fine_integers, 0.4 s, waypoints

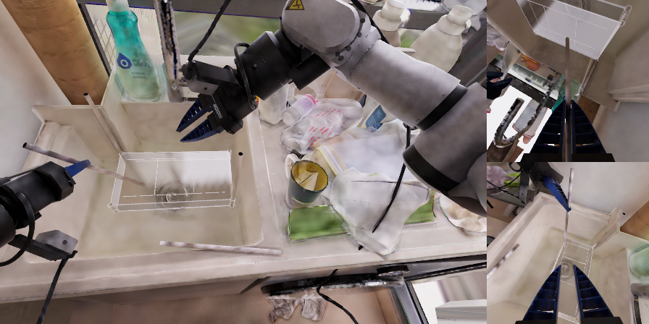R 427 50 130, -18 74 -65, 93 34 13, 21. L 370 238 111, 81 -29 -51, 1 87 -49, 9. Camera 115 7 507, 53 -15 -83, -10 -99 12
42710,4951,13043,-13277,-20079,-7546,2089,37018,23809,11131,-2789,21444,-5635,894

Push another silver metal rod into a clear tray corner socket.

42902,4572,12727,-13376,-20232,-7442,2094,37728,25473,9121,220,23296,-1539,0
